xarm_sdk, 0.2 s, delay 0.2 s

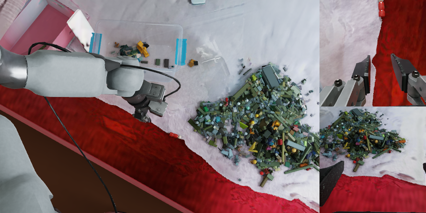R 305 -335 228, 80 20 -57, 25 -97 1, 100. L 393 206 101, 2 -18 -98, -99 -17 1, 28. Camera 125 25 1274, 25 14 -96, 48 -88 0
right.set_servo_cartesian([305.3, -335.3, 228.2, 179.1, -55.0, 15.0])
right.set_gripper_position(850)
left.set_servo_cartesian([392.7, 205.9, 101.4, 179.3, -10.6, -80.2])
left.set_gripper_position(235)

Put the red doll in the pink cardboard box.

left.set_servo_cartesian([392.3, 152.0, 72.9, 179.4, -11.0, -80.1])
left.set_gripper_position(243)
